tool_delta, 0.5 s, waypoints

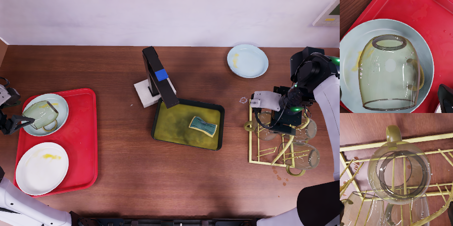R 336 544 195, 11 99 -3, 29 0 96, 95. L -512 586 231, 38 85 36, 71 -1 -71, 95. Camera 707, 0 93 36, 100 0 0

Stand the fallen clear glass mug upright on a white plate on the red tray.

R503504473496500501501 L500500500500500500501
